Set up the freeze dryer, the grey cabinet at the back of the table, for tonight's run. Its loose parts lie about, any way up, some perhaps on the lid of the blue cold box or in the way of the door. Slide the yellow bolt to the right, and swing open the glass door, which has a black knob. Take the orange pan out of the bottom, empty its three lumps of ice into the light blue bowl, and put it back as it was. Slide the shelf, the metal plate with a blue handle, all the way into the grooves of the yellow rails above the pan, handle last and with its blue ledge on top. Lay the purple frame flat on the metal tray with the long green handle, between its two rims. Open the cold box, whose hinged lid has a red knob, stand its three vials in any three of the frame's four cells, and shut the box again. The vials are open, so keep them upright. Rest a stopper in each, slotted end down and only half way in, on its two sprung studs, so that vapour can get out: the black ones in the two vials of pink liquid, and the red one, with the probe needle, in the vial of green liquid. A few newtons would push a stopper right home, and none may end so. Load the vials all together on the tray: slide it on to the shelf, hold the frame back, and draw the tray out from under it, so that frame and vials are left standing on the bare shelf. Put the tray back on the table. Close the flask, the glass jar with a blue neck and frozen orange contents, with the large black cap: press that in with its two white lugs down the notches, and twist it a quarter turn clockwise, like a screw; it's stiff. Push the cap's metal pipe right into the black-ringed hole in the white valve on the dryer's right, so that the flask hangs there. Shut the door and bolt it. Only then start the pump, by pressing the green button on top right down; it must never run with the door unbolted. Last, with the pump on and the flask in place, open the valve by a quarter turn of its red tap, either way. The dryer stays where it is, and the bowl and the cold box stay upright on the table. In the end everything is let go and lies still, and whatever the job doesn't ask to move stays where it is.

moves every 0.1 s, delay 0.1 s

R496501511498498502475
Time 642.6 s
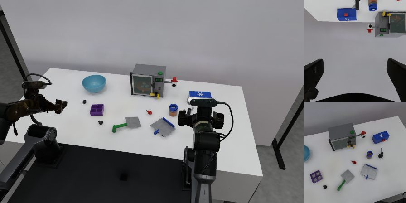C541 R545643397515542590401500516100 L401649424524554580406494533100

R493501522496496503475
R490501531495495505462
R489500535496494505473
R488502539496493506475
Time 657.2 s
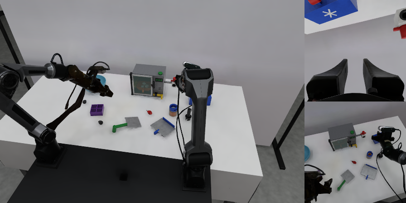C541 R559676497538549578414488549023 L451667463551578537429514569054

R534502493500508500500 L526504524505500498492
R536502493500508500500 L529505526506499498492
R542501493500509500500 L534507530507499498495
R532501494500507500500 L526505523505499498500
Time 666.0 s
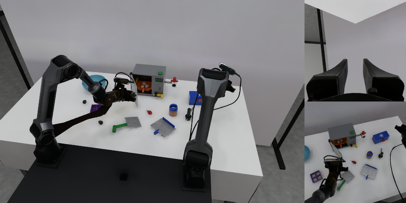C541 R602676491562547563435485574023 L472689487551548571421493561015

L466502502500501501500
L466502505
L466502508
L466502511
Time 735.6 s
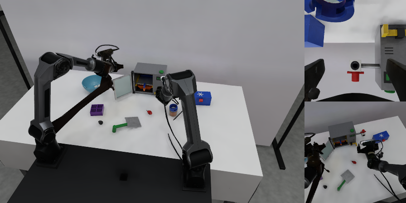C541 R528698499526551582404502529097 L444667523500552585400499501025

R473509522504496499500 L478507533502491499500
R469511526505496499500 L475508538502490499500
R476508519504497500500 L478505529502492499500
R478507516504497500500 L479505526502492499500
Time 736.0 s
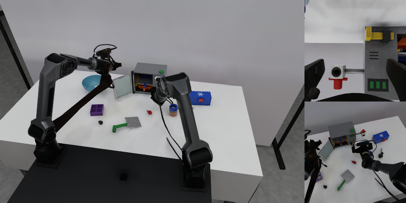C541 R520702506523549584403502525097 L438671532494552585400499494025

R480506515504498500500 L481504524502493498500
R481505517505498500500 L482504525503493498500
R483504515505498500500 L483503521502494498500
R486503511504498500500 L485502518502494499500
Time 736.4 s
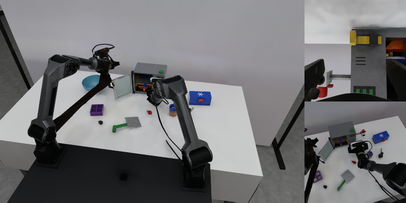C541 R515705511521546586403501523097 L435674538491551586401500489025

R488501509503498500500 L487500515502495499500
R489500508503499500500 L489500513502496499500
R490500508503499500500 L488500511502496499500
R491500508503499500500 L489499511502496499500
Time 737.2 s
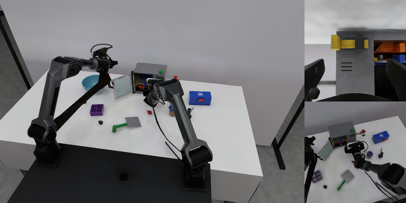C541 R510707515518543588402499521097 L431676544488549586401501485025

R497499502 L493497505501497499500
R497498502 L493496504501497499500
R498497502 L493495504502497499500
R498497501 L493496503501497500500
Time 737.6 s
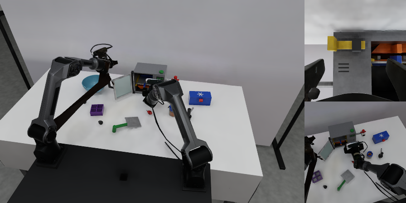C541 R509708515518543588402499521097 L431676545488549586401502485025

R498498501 L493497503
R498498501 L495498502
L497499501
L499500500
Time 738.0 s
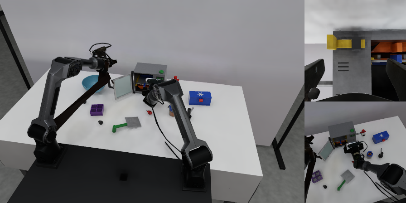C541 R509707515518542589402499521097 L429675546486548586402502482025

hold
hold
R502504507
R503506512500501499500
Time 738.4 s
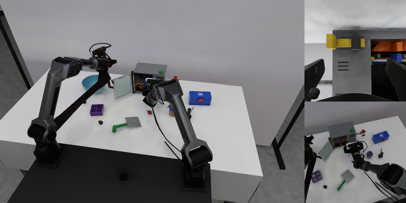C541 R509707516518542589402498521097 L429675546485549586402502482025

R503507513
R505508512
R506508510
R506508509
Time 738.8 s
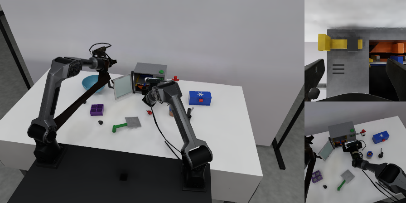C541 R508708520519540590402500521098 L429675546485549586402502482025

R505508507
R505508506
R505507507
R504507507
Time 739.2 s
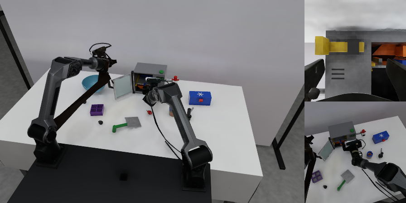C541 R509710522519540590402500521098 L429675546485549586402502482025

R504506505
R503505502
R503505500
R503504500
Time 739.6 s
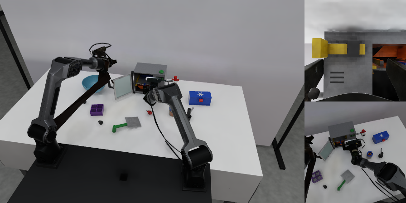C541 R509710524519540590402500521098 L429675546485549586402502482025

R503504500
R503504500
R503503500499501501460
R502502500499501501460
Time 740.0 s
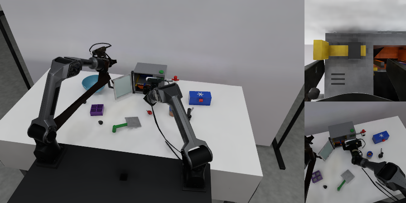C541 R510711524519541589402500522084 L429675546485549586402502482025

R500501500500500501460
R496500500500499500460
R497501500500499500460
R497501500500499500460
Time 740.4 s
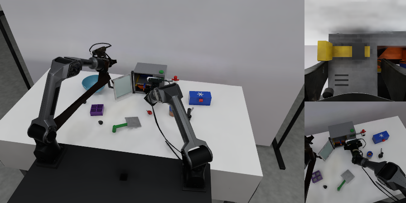C541 R511711524520541589403499522079 L429675546485549586402502482025

R497501500
R497501499
R497501500
R497501500
R497500500
R497501500
R497501499
R497500500
R498501500
R498501500
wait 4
R498500498
R497500496
R496501494
R496501492
R495501490
R494501489
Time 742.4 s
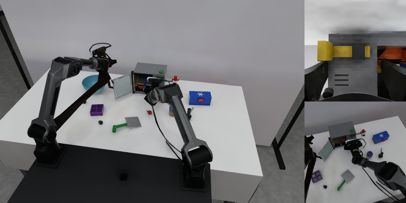C541 R511711524520541589402499522079 L429675546485549586402502482025

R493501487
R492501486
R492501488
R492501490
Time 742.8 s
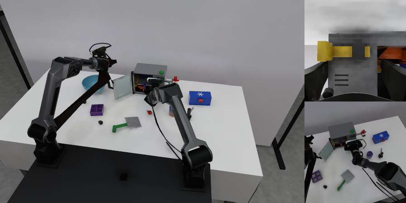C541 R511711522520541589402500522079 L429675546485549586402502482025

R492501491
R493501491
R492501491
R492501491
R493501492
R492501492
R493501492
R493501492
R492501492
R492501491
R493500492
R492501490
R491501489
R490501488
R489501488
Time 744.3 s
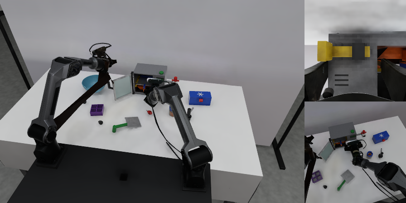C541 R511711522520541589403500522079 L429675546485549586402502482025

R489501487
R488501487
R488501488
R488501489
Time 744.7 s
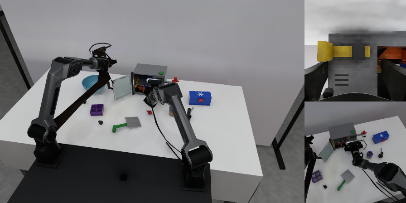C541 R511711521521540589403500523079 L429675546485549586402502482025

R489501490
R489501490
R489501491
R489501491
R489501491
R489501491
R489501491
R489501491
R489501491
R489501491
R489501491
R491501492
R494501494
R494501494
R497501496
R499501497
R499501497
R499501497498499500520
R499501497498499500520
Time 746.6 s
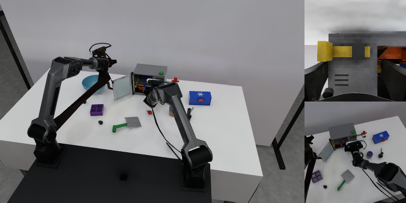C541 R511711520521540589403500523081 L429675546485549586402502482025

R499501497498499500517
R500498498
R501497498
R501496499
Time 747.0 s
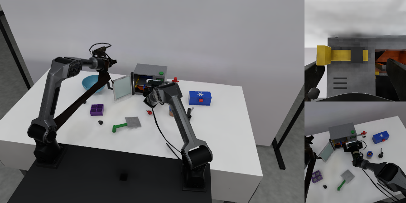C541 R510712520519543588402500522098 L429675546485549586402502482025

R501496500
R501497500
hold
hold
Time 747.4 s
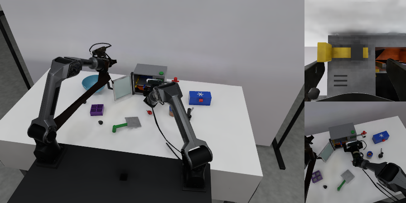C541 R510711520519542589402499522098 L429675546485549586402502482025

hold
R498496490 L504497486501504503500
R496492481 L509494472501507507500
R496491482 L508493474501507507500
R496490485 L514489470503509507506
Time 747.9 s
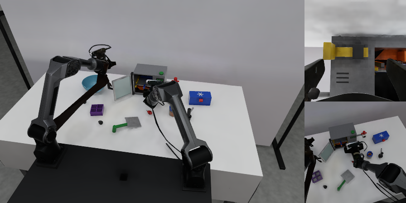C541 R509710515519544588402501521098 L430675540486549586401496486025

R497490487 L516486466503511508506
R498490486 L516486459504513509500
R499492490 L513488471503510507500
R500494495 L513488470504511506500
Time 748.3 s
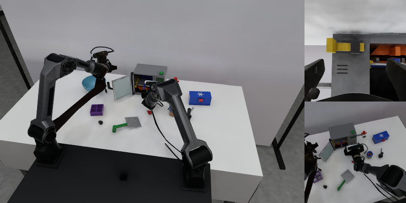C541 R508708510519543588402501521098 L434672529493546589401488499030

R501496499 L513488466504512506500
R501497501 L515487459505514506500
R502497501 L513489471504511504500
R502498501 L513490471504511503505
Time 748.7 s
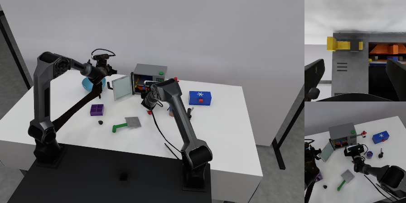C541 R507708510519543588402500521098 L438669518502543590402481511030

R501498501 L514490467505513503505
L515490460505515503500
L517494457504517504500
L518498457503518504500
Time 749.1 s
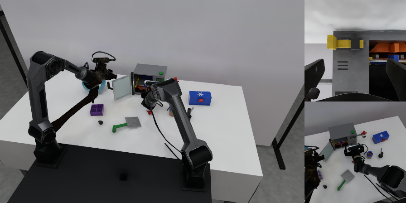C541 R508707510519542589402500521098 L441667507513540591406477524034

L517502458502517504500
L516509459501517503500
L516515460499516504500
L516519461498516504500
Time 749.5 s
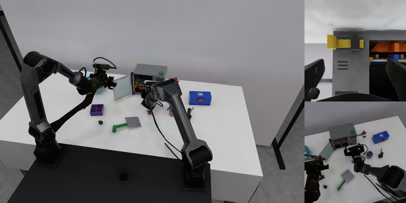C541 R508707510519542589402500521098 L446670494528541587413472541034

L512513472499511503500
L511515474498511502500
L511519472497512502500
L512525467495514503500
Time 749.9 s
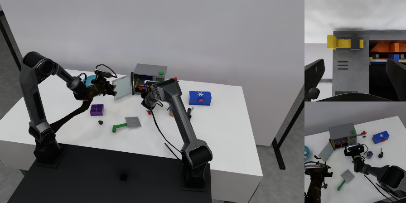C541 R508707510519542589402500521098 L449676486537545581420471552034

L510521472496511503500
L511524472495511503500
L511527469493512503500
L512532465492514503500
